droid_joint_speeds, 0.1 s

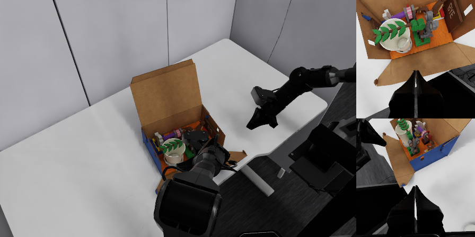R joints 8 72 -28 51 44 -78, 202 -153 113, 21 61 -76, 79 -56 -23, 0. L joints -58 85 -40 27 35 -49, 201 95 87, 37 -10 -92, -47 -88 -10, 0. Camera -128 424 879, 51 -40 -76, -62 -79 0

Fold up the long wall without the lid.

[0.05, -0.03, 0.03, 0.00, -0.03, 0.03, 1.00, -1.62, 0.75, -0.03, 1.11, 0.87, -2.12, 1.00]
